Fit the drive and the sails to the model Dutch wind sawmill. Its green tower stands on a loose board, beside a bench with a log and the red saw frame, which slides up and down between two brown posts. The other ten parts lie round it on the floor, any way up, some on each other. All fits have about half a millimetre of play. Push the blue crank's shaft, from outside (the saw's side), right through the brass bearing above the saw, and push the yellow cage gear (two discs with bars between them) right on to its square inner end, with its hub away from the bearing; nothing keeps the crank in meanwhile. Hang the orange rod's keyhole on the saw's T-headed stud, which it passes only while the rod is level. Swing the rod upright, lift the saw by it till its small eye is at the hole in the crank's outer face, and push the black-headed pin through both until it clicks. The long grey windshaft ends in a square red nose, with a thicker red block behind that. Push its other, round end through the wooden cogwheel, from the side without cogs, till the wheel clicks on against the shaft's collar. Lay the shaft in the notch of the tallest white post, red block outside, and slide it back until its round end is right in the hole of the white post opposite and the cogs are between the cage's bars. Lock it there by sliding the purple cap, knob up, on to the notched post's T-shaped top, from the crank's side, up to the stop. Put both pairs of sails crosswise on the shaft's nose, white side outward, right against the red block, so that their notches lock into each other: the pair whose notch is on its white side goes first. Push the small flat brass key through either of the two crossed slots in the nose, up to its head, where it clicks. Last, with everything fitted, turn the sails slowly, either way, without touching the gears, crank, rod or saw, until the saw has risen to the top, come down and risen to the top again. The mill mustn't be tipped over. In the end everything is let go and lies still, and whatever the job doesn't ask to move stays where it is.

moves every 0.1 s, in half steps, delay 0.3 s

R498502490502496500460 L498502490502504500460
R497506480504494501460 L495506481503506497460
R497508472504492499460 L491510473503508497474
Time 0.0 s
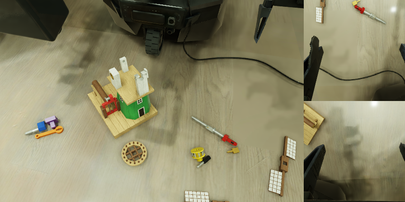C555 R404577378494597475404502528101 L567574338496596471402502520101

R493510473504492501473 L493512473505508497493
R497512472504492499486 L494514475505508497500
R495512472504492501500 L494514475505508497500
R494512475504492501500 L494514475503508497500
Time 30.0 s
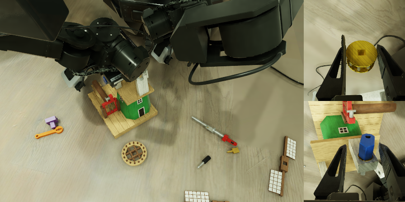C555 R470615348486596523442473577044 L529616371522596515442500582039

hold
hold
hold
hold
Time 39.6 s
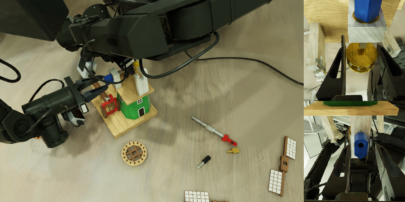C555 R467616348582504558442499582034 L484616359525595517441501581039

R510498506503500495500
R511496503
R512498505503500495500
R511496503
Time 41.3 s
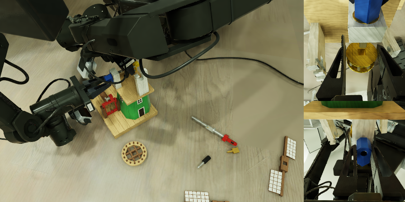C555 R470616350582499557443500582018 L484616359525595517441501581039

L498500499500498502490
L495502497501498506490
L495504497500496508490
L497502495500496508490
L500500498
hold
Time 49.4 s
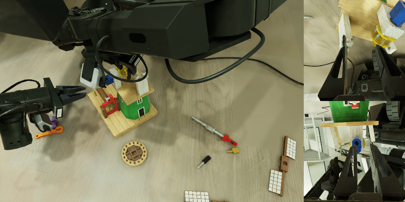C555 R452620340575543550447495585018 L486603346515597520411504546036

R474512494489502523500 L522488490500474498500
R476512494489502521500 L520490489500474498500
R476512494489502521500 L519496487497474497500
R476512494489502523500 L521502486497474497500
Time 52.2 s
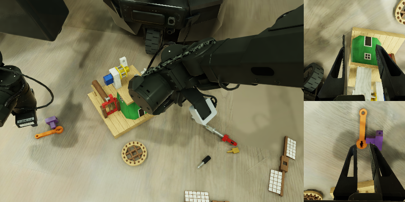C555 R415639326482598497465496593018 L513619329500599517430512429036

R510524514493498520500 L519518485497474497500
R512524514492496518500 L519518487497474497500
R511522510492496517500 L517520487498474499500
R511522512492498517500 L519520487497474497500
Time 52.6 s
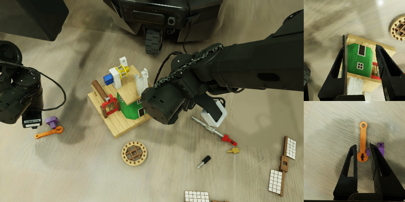C555 R414644327465593488465498594018 L517624326498599515446512416036

R514520513495498512500 L519520487495474497500
R518518514498498509500 L517520487496474499500
R515516511498498507500 L520520489498474499500
R519514510 L519520487497474497500
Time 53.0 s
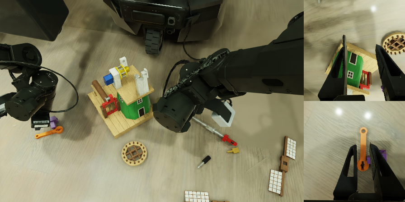C555 R414647328455587483464500593018 L520627323497599512463510408036

R519512512 L520520489497474497500
R521510509 L518522491500476498500
R518508506 L518522491499476496500
R516508504 L519522487497474497500
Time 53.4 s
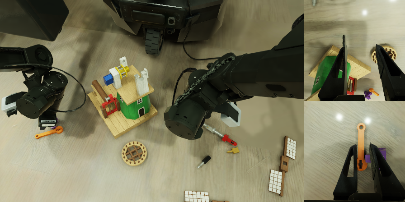C555 R416649329452586482464500593018 L523630321496599510479509403036

R514506505 L517520487498474499500
R510504506 L520520489497474497500
R509504504 L518522489497474497500
R507502504 L518522489498476499500
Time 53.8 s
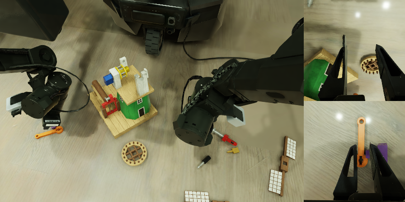C555 R417650330453586482464500593018 L527634318496600508497508400036

R507502504 L518522489498476499500
R507502504 L519522487497474497500
R507502502 L518522489497474497500
R504502501 L518520489498476499500
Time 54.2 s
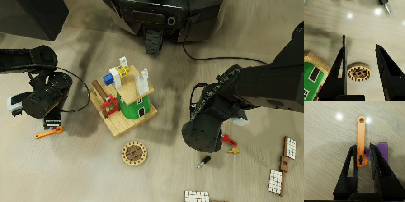C555 R418650330453586482464500593018 L531638316497600505515506401036

L516518490498478499500
L514518488498480499500
L510516491498484499500
L510514491498484499500
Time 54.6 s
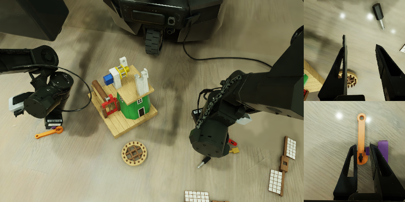C555 R418650330453586482464500593018 L535642315498600504532504405036

L508514492498484499500
L508512492498486499500
L506512492498488500500
L506510492498490500500
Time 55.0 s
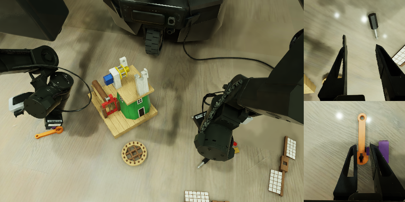C555 R418650330453586482464500593018 L537644313499600502543503410036

L506510492498490499500
L503508495498492500500
L503508495500492500500
L503508495500492500500
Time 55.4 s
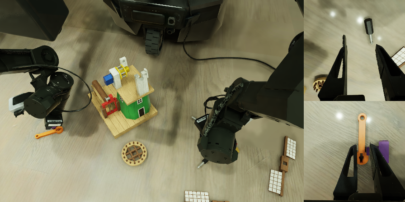C555 R418650330453586482464500593018 L539646312499600501549501413036

L503508495498492500500
L503508497498492500500
L503508497500492500500
L503506497500494500500
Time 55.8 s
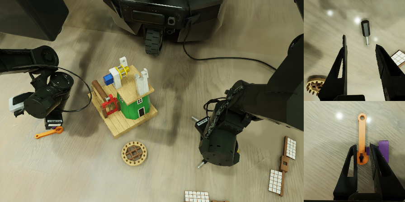C555 R418650330453586482464500593018 L540647311500600500554501416036

L503506495500494500500
L503508497500492500500
L503508495498492500500
L503506497498494500500
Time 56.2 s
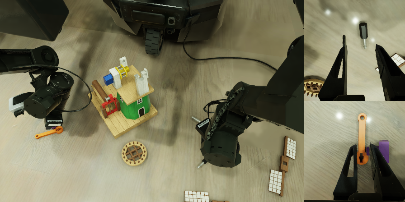C555 R418650330453586482464500593018 L541648310500600500557500418036

L503506497500494500500
L503506497500492500500
L501506498
L500504498
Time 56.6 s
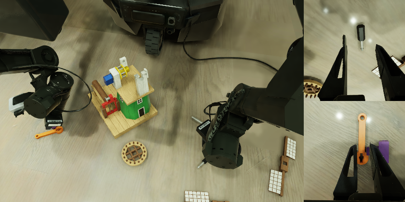C555 R418650330453586482464500593018 L542649310500600500561500421036

hold
hold
hold
hold
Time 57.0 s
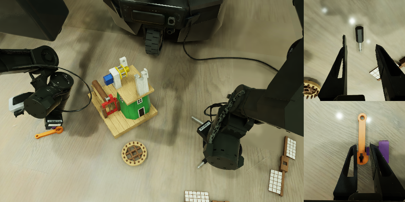C555 R418650330453586482464500593018 L542649310500600500563500422036

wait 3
R498502500 L500504500
R496506501 L500506500
R494512500 L500514500500498498500
R491518498 L500520498498496499500
R489514499 L500514498
R489514499 L500512498500498500500
R489514499 L499514496
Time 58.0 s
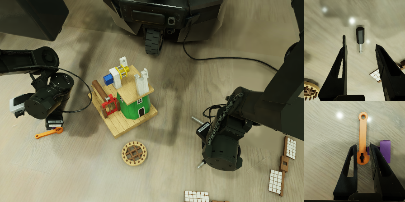C555 R418652329453586481464500593018 L542652310500600500564500423036

R487516499498502500500 L501516496500498500500
R490514501 L502516501
R490512501 L502514501500498500500
R491512498 L500512500
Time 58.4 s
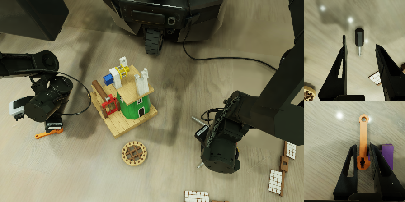C555 R417654329453587481463500593018 L542654309500600499565499424036

R489510497 L500510500
R491510498 L500510498
R492510500 L500510498
R492510500 L500508500
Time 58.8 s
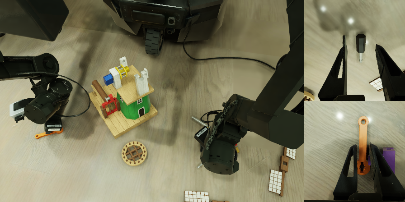C555 R416656329453586481464501593018 L542657309500600500565500424036

R492508500 L500506498
R492506500 L500506498
R494506500 L500506498
R494508500 L500508500
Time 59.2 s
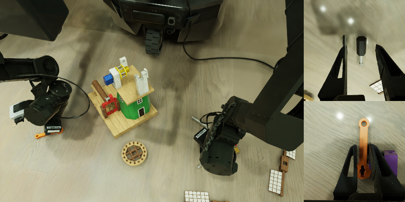C555 R415658328453586481464501593018 L542658309500600499566500424036

R492508500 L500508500
R492508500 L502508500
R492508500 L502508500
R494506500 L500506500
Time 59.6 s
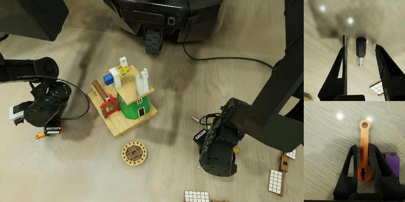C555 R415659328453586481464501593018 L542660309500600499566500425036

R492506502 L500504500
R492508500 L500506500
R494506500 L500504500
R496504501500500498482 L500502502500500500464
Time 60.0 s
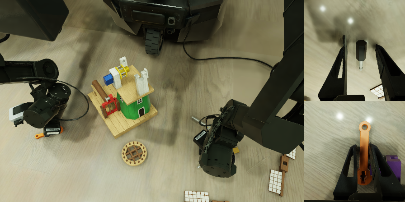C555 R414660328453586481464501593018 L542661309500600499566500425036

R496502501500500498482 L500502502500500500464
R494502501500502500490 L502502500500500498479
R496502499500502500490 L502502501500500498488
R494502501500500500490 L502502501500500498488
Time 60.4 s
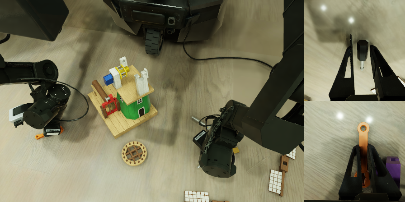C555 R414660328454587481463501593010 L541661309499600500566500425013

R496500501 L502502501500500498488
R496500501
hold
hold
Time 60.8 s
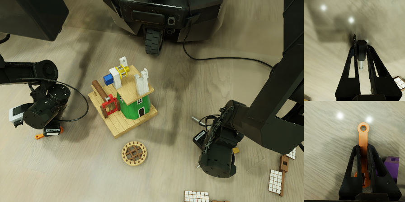C555 R414660328454587481464501593010 L541661309499600499566500425013

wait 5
R496500499 L502498501
R497500497 L502492501
R496500491 L502480500
R495498489 L498470499
R495498489 L497470497
R497494488 L496472499500502502490
R499488486 L492470502500506502490
R499488486 L490472501500506502490
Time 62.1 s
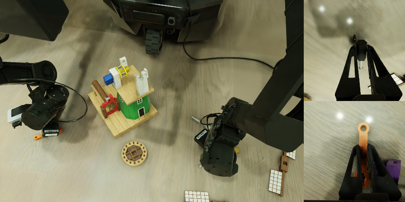C555 R413660327454587481464501593010 L542658308501600499566499425013

R499478486 L486480501500514502490
R501470487 L484486504502524501490
R501470489 L484490504503518503490
R509470494499498496490 L482494502501520504490
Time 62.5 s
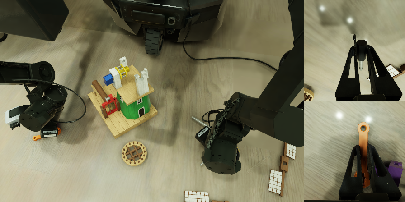C555 R412659326454587481464501593010 L542654308501600498562498422013

R512468497499496494490 L480496501501528504490
R512470497499496494490 L480498503503524503490
R519474495495492489490 L480500503503528503490
R528474495493486481490 L476500502501536504490
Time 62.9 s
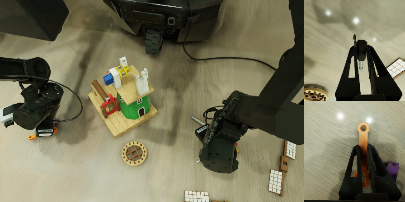C555 R412654325455587481462501593010 L540653310500600501546501411013

R520480497495490487490 L480500503501522504490
R520484497494488485490 L481500505503520503490
R530486497492482477490 L481500505503530503490
R520486499494486483490 L480498503501524504490
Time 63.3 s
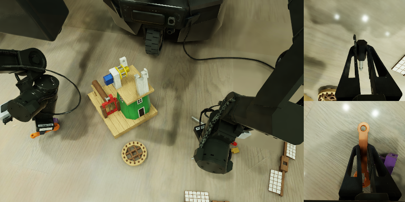C555 R415651325464590476457507590010 L537653310499600501531502405013

R516486498492486484490 L480498503501524504490
R524486498490482478490 L478500503501532506490
R516486500494488485490 L483500504501522504490
R516486498494488485490 L483498504503522503490
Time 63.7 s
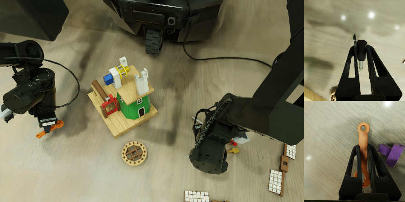C555 R422649325485593467447520582010 L534654310498600503509503400013

R526484496493482479490 L479498505503532505490
R516488498494486485490 L480498501501524504490
R516488496494486483490 L480498503501522504490
R522486497491482480490 L479498505501530506490
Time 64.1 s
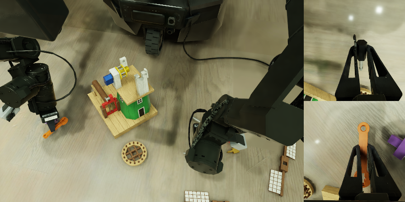C555 R426648326502593463442531575010 L532654311497600505491505400013

R514488497492488485490 L481498505501524506490
R516488498494488485490 L480498503501524504490
R524486498493482479490 L478498503501530506490
R518488498494486485490 L480498503501522506490
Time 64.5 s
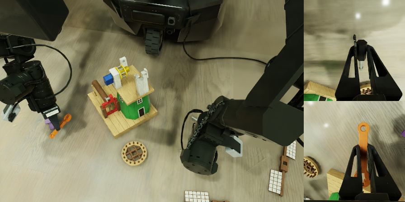C555 R430646326516590461439541568010 L529654311496600506476505403013

R516490500494486485490 L481498505501524504490
R527488499492482477490 L477498506501532506490
R516490498494488485490 L479496505501522506490
R516492498494486485490 L480496503500522506490
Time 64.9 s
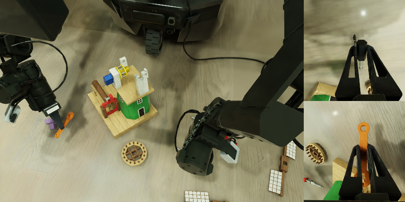C555 R435644326533585459438552559010 L527655312495600507458505409013

R526488498492480477490 L479496505500532506490
R516492496494488485490 L481498505501524504490
R516492496494488485490 L481498505501522504490
R526488498492482477490 L478496503501530506490
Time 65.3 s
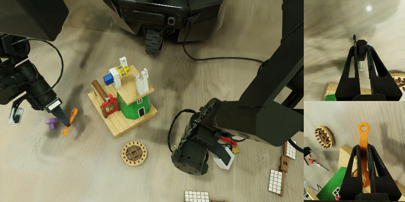C555 R440642327551577461441564549010 L524655312493599508441503419013

R520494497494486485490 L481496505501524506490
R520494497492486485490 L480496503500524506490
R527490501492482477490 L479496505500532506490
R518496499496486484490 L481496505501522506490
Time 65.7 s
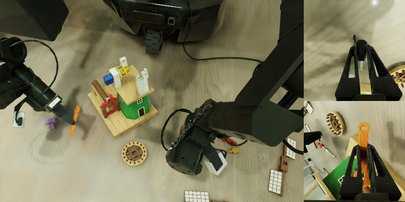C555 R444640327565567464445574539010 L521655313493599510427502432013

R518498498494486485490 L481496505501522506490
R527492499492482477490 L481496505500530506490
R520496499496486484490 L481494505500522506490
R520496499494486485490 L481494505500524506490
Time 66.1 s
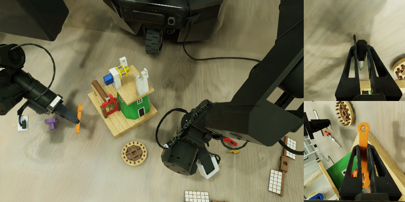C555 R448638327576557469451582531010 L519655314492599512417500445013

R528490497490482478490 L479494505500532506490
R520496499496486483490 L481496505501522506490
R520496499496486483490 L481496505501522506490
R527492499492482477490 L480494503500532506490
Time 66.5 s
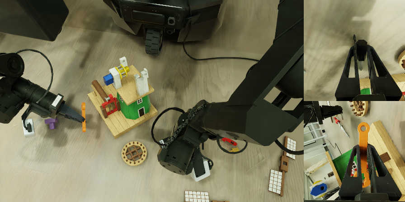C555 R452636328587543477461590521010 L516655314491599513407496463013

R522496499494486485490 L480494503500524506490
R524494498496486483490 L479494505500524506490
R531486498492482475490 L479494505500532508490
R526494498496488484490 L481494505500522506490
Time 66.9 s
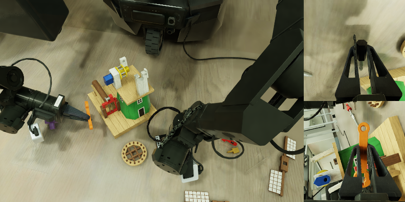C555 R456635329594530486472595513010 L513654315491599514402493481013

R524494498497488486490 L480494503500522506490
R527488499493482479490 L477494506500534508490
R531490498494482477490 L473492507499538511490
R530492497497484480490 L475492506499536511490
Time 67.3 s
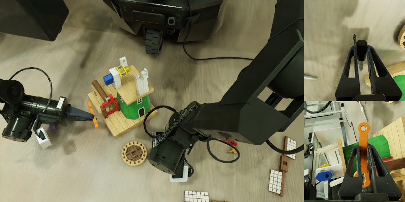C555 R460634329598517496483598506010 L511654316490598516401490501013

R527494499496486484490 L475492506498536509490
R524496498496488484490 L475492508498536509490
R518498498498492490490 L481492505500522506490
R513502503499496494490 L483492504500520506490
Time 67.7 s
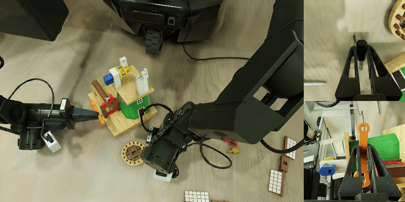C555 R464632330600505506495600502010 L507653317489598517405484527013

R510500508497496495490 L483492504500528508490
R510502508 L481492505500524506490
R511504510 L483492504500520506490
R509504510 L483492504500520506490
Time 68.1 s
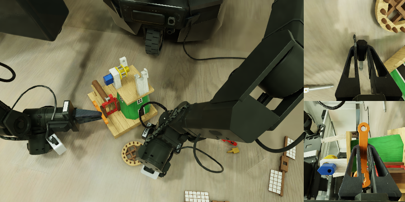C555 R465633331600501509499600501010 L504653318488598519412481543013

R508504508 L483492504500520506490
R506506509 L484494504500518506490
R508504508 L487494505500516506490
R510502508 L487494505500516506490
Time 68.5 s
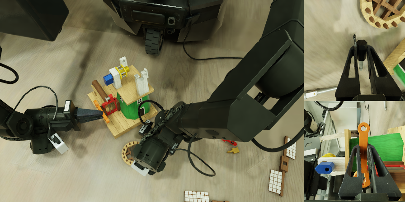C555 R465634332600500509500600501010 L502652318488597519418479554013

R510500506 L486492503500516506490
R510498506 L486492503499514504490
R507500504 L486492503499514504490
R507498504 L489494505501510504490
